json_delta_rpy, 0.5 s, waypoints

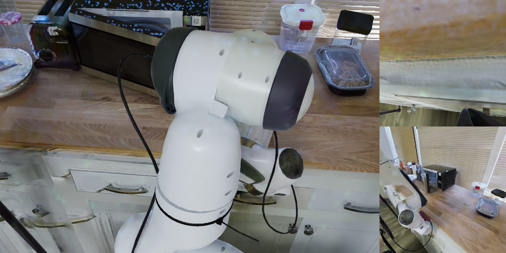R 370 -116 -106, 37 30 -88, 9 -95 -29, 2. Camera -274 -27 833, 69 4 -72, 6 -100 0

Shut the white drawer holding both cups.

{"arm": {"position": {"x": -17.0, "y": 0.3, "z": 34.2}, "rotation": {"roll": 0.5, "pitch": 5.6, "yaw": 0.2}, "grip": 0.01}}
